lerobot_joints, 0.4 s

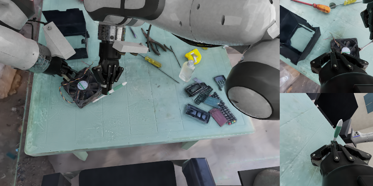R joints 43 58 -6 -65 42 86 -17, 381 48 80, -74 18 -64, -39 67 63, 12. L joints -22 33 6 -115 119 203 95, 481 169 47, 22 -38 -90, -86 -51 0, 5. Camera 76 5 705, 42 -10 -90, -11 -99 6
{"right_j1.pos": 43.1, "right_j2.pos": 58.0, "right_j3.pos": -6.1, "right_j4.pos": -64.7, "right_j5.pos": 41.9, "right_j6.pos": 86.1, "right_j7.pos": -16.7, "right_grip.pos": 13, "left_j1.pos": -22.3, "left_j2.pos": 33.1, "left_j3.pos": 5.6, "left_j4.pos": -114.8, "left_j5.pos": 119.4, "left_j6.pos": 202.9, "left_j7.pos": 94.9, "left_grip.pos": 6}

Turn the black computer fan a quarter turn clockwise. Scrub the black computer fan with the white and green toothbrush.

{"right_j1.pos": 41.4, "right_j2.pos": 63.8, "right_j3.pos": -5.6, "right_j4.pos": -55.0, "right_j5.pos": 41.9, "right_j6.pos": 81.5, "right_j7.pos": -18.5, "right_grip.pos": 0, "left_j1.pos": -22.3, "left_j2.pos": 33.4, "left_j3.pos": 5.5, "left_j4.pos": -115.0, "left_j5.pos": 119.3, "left_j6.pos": 202.4, "left_j7.pos": 95.0, "left_grip.pos": 0}
